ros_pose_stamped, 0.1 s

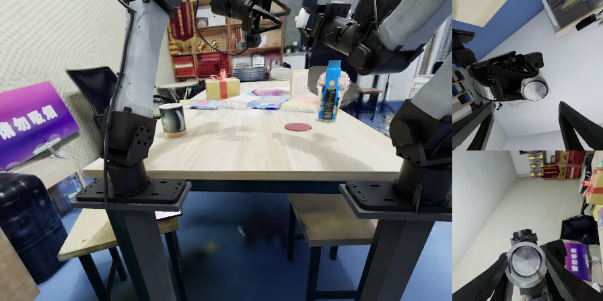R 325 -119 314, 79 48 39, 35 19 -92, 40. L 334 -57 324, -24 -92 -30, 81 -36 47, 76. Camera -314 14 231, 91 13 -40, 12 -99 -6
right_pose: {position: {x: 0.3247, y: -0.1188, z: 0.3139}, orientation: {x: -0.482, y: 0.265, z: -0.416, w: 0.724}}
right_gripper: {position: 0.0399}
left_pose: {position: {x: 0.3341, y: -0.0565, z: 0.3242}, orientation: {x: 0.742, y: 0.316, z: -0.361, w: 0.469}}
left_gripper: {position: 0.0756}

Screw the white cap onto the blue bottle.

right_pose: {position: {x: 0.3158, y: -0.1164, z: 0.3096}, orientation: {x: -0.486, y: 0.263, z: -0.399, w: 0.732}}
right_gripper: {position: 0.0000}
left_pose: {position: {x: 0.3347, y: -0.0568, z: 0.3251}, orientation: {x: 0.741, y: 0.314, z: -0.362, w: 0.470}}
left_gripper: {position: 0.0748}
